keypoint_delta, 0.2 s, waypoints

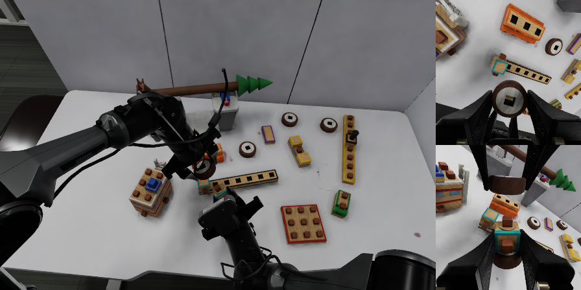R 13 597 270, -24 38 89, 83 -40 39, 31. L -34 548 321, 31 95 4, 76 -27 59, 51. Camera 697, 0 82 57, 100 0 0

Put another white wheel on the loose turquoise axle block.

R500500500526488512474512488 L507501487475509468539487516
